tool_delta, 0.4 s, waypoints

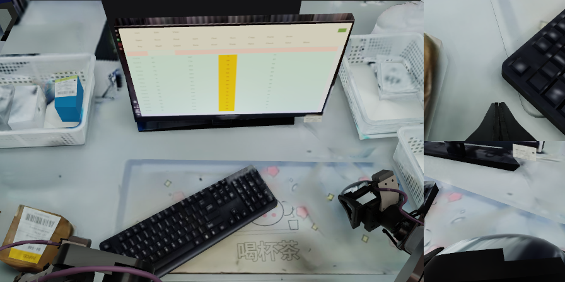R 355 787 419, -45 37 81, 88 3 47, 84. L -290 830 261, 13 68 72, 98 3 -21, 0. Camera 883, 0 81 59, 100 0 0

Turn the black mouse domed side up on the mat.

R510498497501502496499 L500500500500500501500
